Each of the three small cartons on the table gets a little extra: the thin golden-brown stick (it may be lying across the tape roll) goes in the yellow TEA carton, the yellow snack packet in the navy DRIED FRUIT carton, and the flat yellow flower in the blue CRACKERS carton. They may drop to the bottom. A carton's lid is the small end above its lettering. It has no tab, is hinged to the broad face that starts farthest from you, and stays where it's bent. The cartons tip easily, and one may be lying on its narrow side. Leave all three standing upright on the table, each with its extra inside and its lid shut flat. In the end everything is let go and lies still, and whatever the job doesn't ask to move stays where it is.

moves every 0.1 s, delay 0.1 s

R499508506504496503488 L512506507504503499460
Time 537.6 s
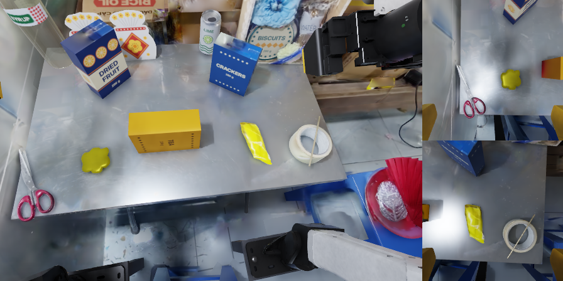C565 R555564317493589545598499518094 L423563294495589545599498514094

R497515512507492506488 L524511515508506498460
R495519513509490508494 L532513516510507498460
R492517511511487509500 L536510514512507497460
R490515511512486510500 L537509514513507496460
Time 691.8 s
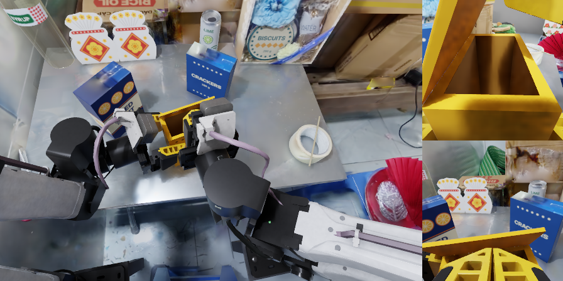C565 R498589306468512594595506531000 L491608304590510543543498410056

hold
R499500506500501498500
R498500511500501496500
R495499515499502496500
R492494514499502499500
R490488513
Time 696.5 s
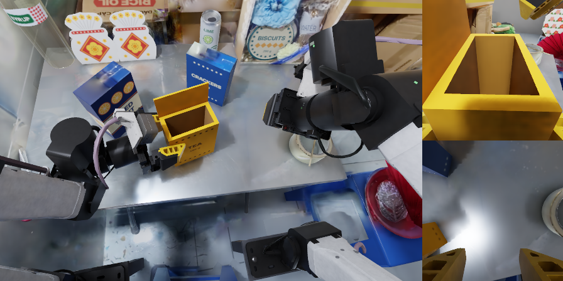C565 R548600310497592539597512479043 L491608303590510542543498410056

R520514503487497503500
R523514503485498503500
R520512504488498503500
R521513504487498503500
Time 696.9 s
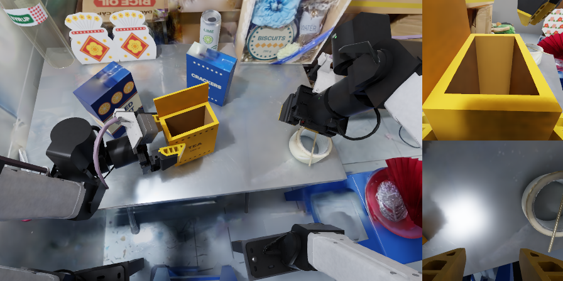C565 R557605311497598522596509473043 L491608303590510542543498410056

R525513504485498503500
R521512505488498502500
R522513504488498502500
R522511503488499502500
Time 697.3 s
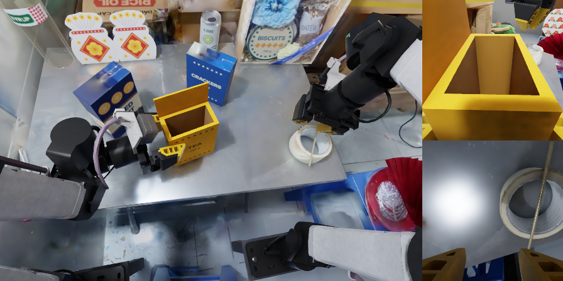C565 R566609312495600506595506468043 L491608303590510542543498410056

R523512504488500502500
R514510502492498501500
R512507501493498501500
R512505501493498500500
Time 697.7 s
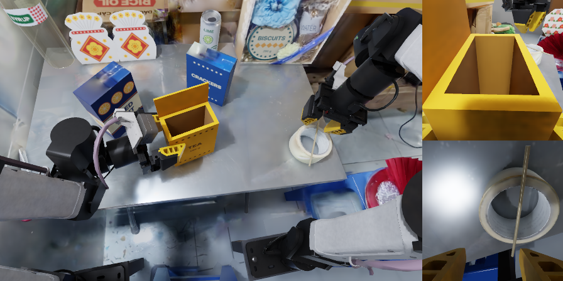C565 R572612313493600495594505465043 L491608303590510542543498410056

R514507502493499500500
R511508500494499500500
R509506499495499500500
R508505499495498500500
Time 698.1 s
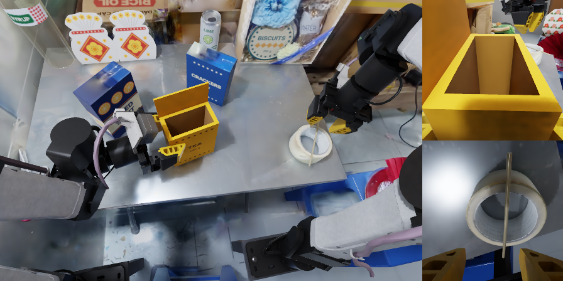C565 R576614314492599488593503463043 L491608303590510542543498410056

R508505500495498500500
R508506500495498500500
R507505499495499500500
R504504499497498500500
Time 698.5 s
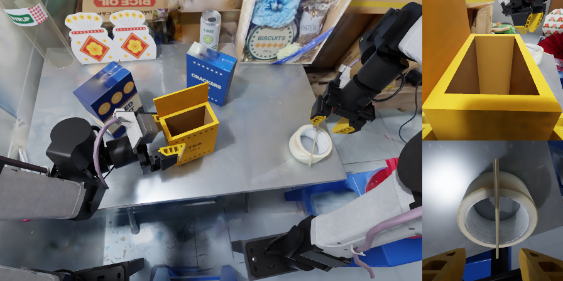C565 R579615314492598484593501462043 L491608303590510542543498410056

R502503499
R500503499
R500503499
R500503499
R500503499
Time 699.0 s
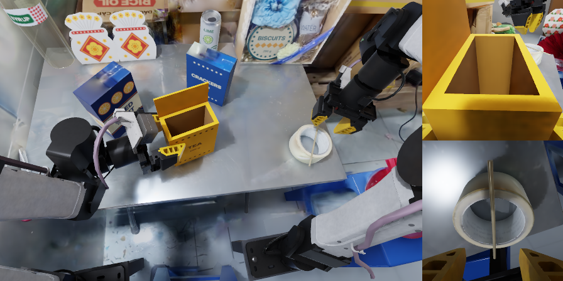C565 R579615314493598483593500462043 L491608303590510542543498410056

R500502499
R500502499
hold
hold
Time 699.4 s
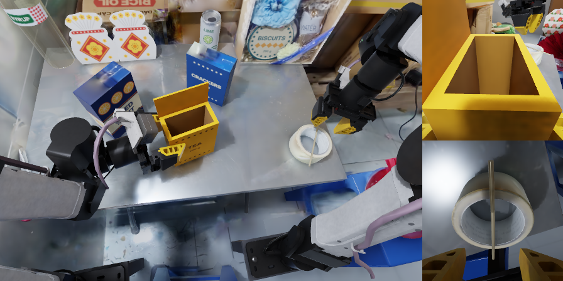C565 R579615314493598483593501464043 L491608303590510542543498410056

hold
R498512496499500501495
R497521493499499501495
R495525490498499501495
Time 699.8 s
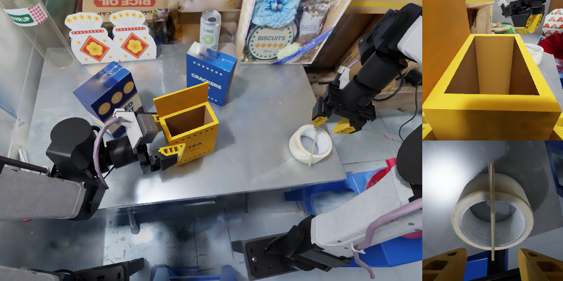C565 R579617314493598483593501464039 L491608303590510542543498410056

R495523490498499501495
R497519493498500501495
R497517494498500501495
R497514494498500501495
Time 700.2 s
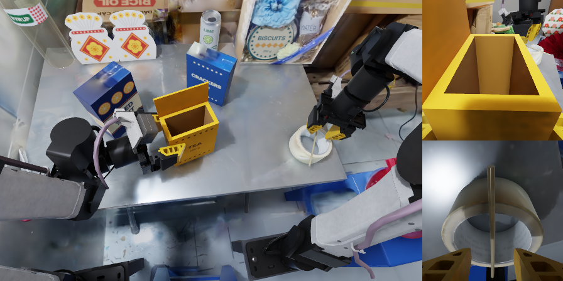C565 R579623313493598483594501465032 L491608303590510542543498410056

R497513494498500501495
R497512495498500501495
R498513496498500501495
R498512495498500501495
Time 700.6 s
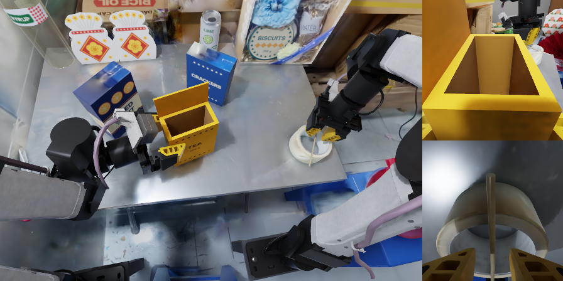C565 R579626313493598483594501465025 L491608303590510542543498410056

R498511495
R498511496
R498509495
R497507494
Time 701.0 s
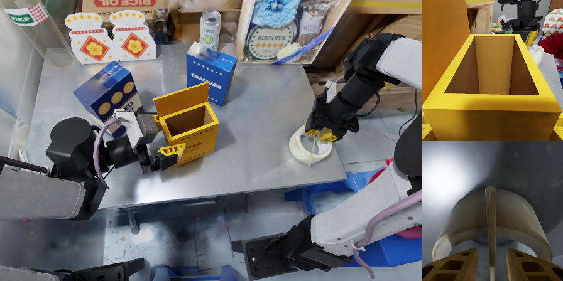C565 R579628313493598483594501465022 L491608303590510542543498410056

R497505494
R497505495
R497505495
R497505495
R498503496
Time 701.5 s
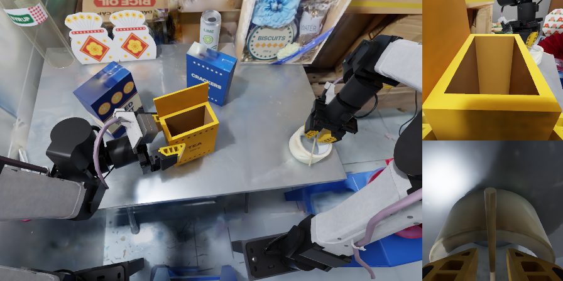C565 R579629312492598482594501465022 L491608303590510542543498410056

R499502498
hold
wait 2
R499500500500500500495
R500500500500500500495
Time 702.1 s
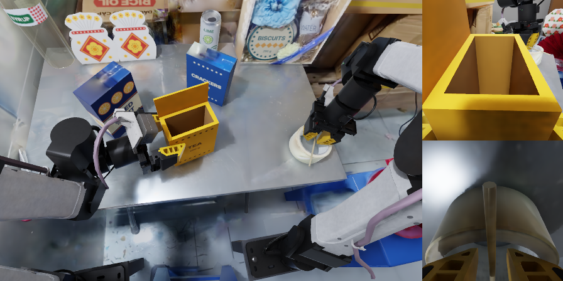C565 R579629312492598481594501465020 L491608303590510542543498410056

R500500500500500500492
R500500500500500500492
R500500500500500500493
R500500500500500500495
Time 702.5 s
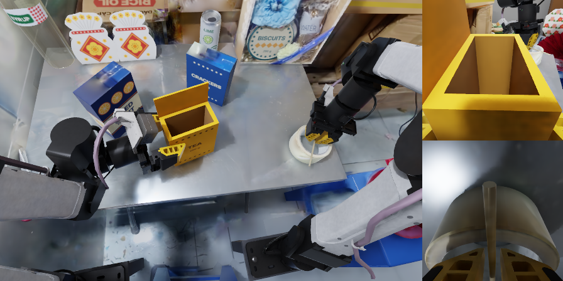C565 R579630312492598481594501465009 L491608303590510542543498410056

R500500500500500500495
R500500500500500500495
hold
hold
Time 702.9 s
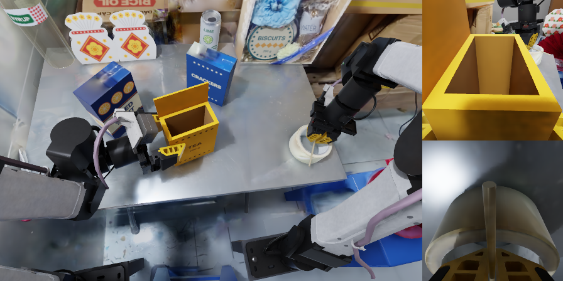C565 R579630312492598481594501465004 L491608303590510542543498410056

hold
R500500500500500500506
hold
R501489503505500498500
R502479505509500497500
R503464510515500495500
R505451514519500493500
R496446512523498496500
R486446510524496499500
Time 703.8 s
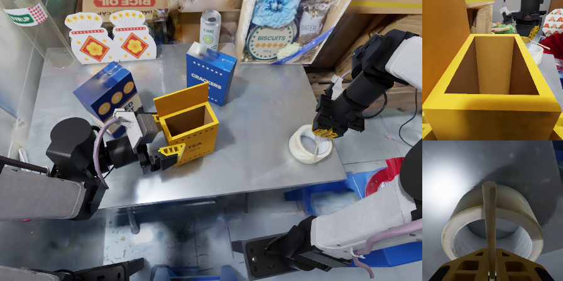C565 R579619314497600496594501465004 L491608303590510542543498410056

R475446507525494502500
R467450503525492504500
R458454502525491505500
R455455501524490506500
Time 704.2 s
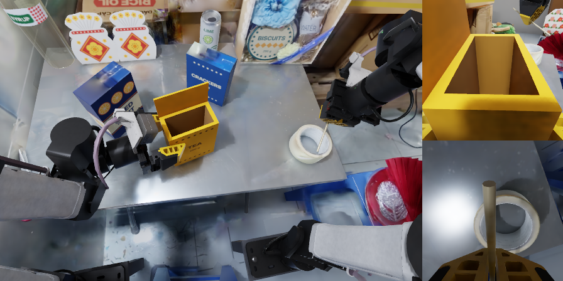C565 R573604316497598522595509472004 L491608303590510542543498410056

R452456500524491507500
R451457499524492507500
R448460497523492507500
R448461496522493508500
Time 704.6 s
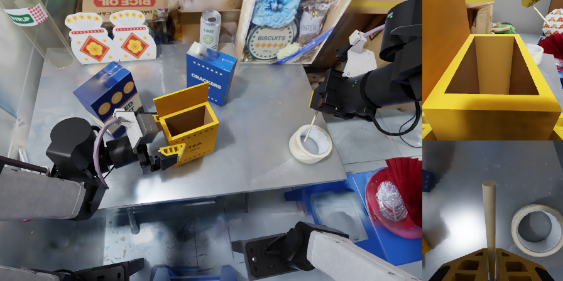C565 R559591317491588546597517486004 L491608303590510542543498410056

R448465494521494508500
R449467493521495508500
R454471492520496507500
R460475492518498506500
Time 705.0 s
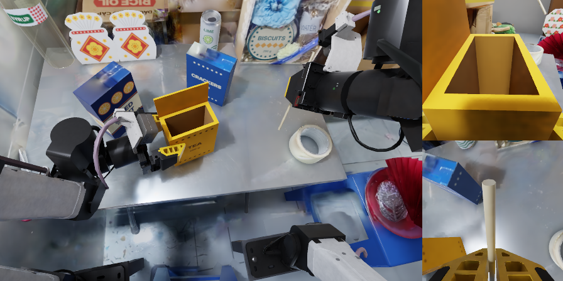C565 R540580316478573565597526503004 L491608303590510542543498410056

R472482494513500505500
R473485494513500504500
R470484495516500504500
R474486494514500503500
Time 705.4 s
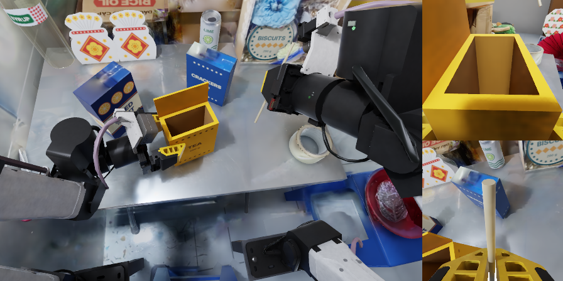C565 R527575315471559575595529514004 L491608303590510542543498410056

R476487494514501503500
R472487495516501504500
R478489495514501503500
R480493495513501503500
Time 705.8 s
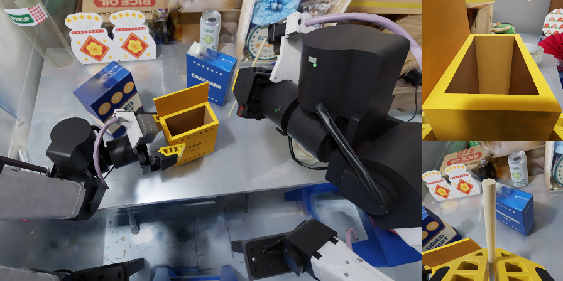C565 R516573314465546582593529524004 L491608303590510542543498410056

R480493496514501503500
R478494495514500502500
R489497496509502501500
R492499498507502500500
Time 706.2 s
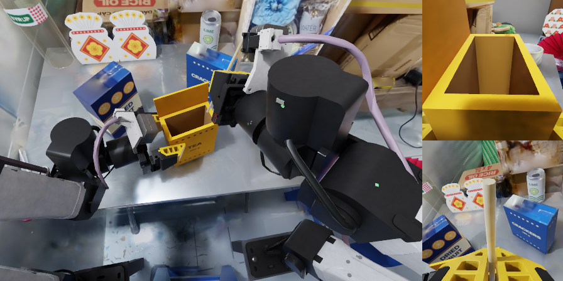C565 R508571313461532586591529530004 L491608303590510542543498410056

R491500498507501500500
R489500497507499500500
R491501496506499499500
R492501497506500499500
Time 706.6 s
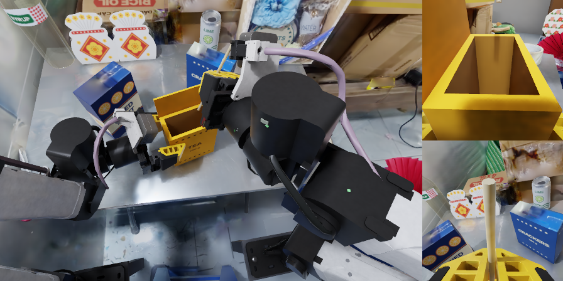C565 R504572313460526588590528532004 L491608303590510542543498410056

R492499497506500499500
R493500497505500499500
R493500496505499499500
R494498496504499499500
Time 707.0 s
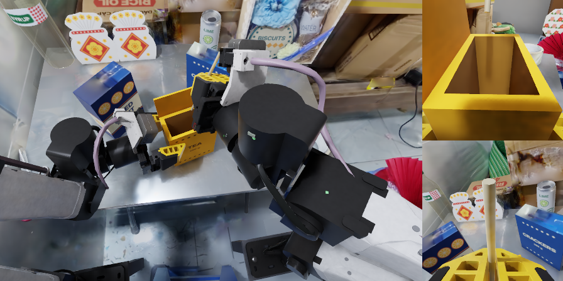C565 R501572313460520589590527535004 L491608303590510542543498410056

R496498497
R498497497
R499496497
R499496497
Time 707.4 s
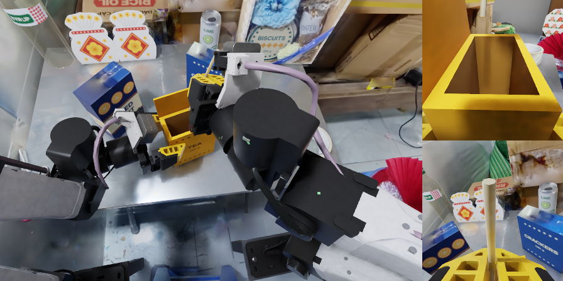C565 R500573313460520589590525535004 L491608303590510542543498410056

R499496497
R499496497
R500497498
R501497498
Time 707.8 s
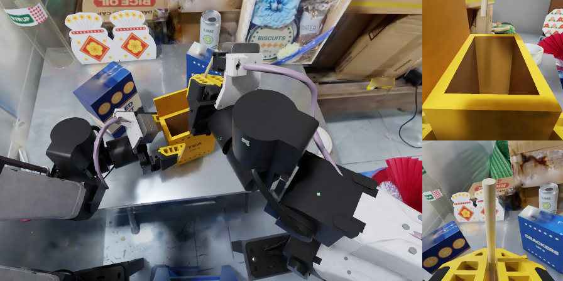C565 R500573313459520589590524536004 L491608303590510542543498410056

R501497499
R501497499
R500498499
hold
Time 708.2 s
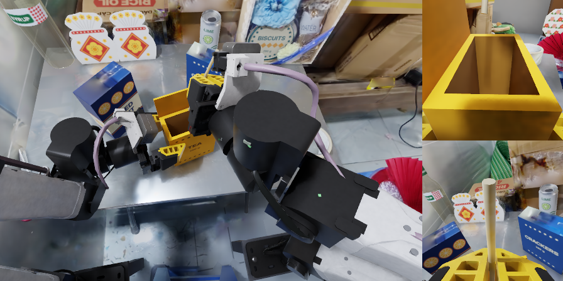C565 R500572312459519589590525536004 L491608303590510542543498410056

hold
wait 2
R498514497
R496528493
R497529494
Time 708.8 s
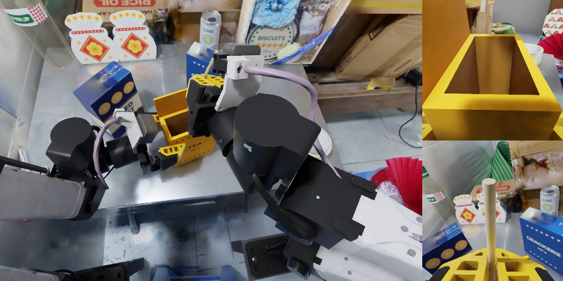C565 R499575311458517589589526537004 L491608303590510542543498410056

R496533496
R493533498
R493538498
R494538498497501498500
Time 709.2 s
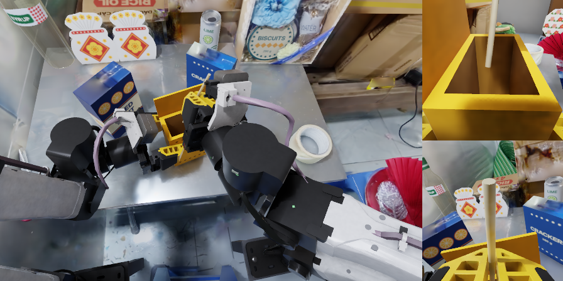C565 R497584309458517589589525538004 L491608303590510542543498410056

R497527499
R498520499
R499512500
R499508501
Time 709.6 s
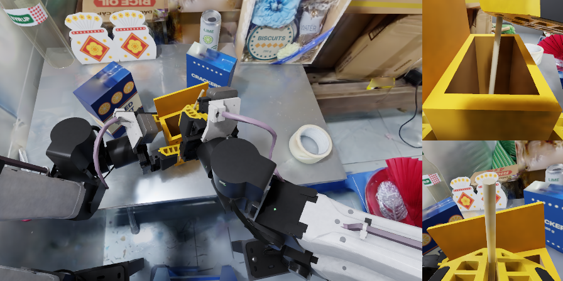C565 R496590309459518589590524537004 L491608303590510542543498410056

R499506501499501500521
R500505501499501500521
R500506500498500499513
R500506500
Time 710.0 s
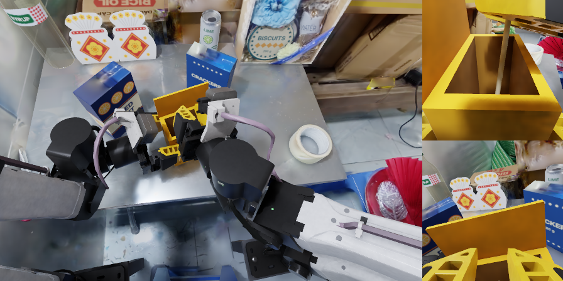C565 R496590309459517590590524536024 L491608303590510542543498410056

R500505500
R499504500
R499503500
R500502500
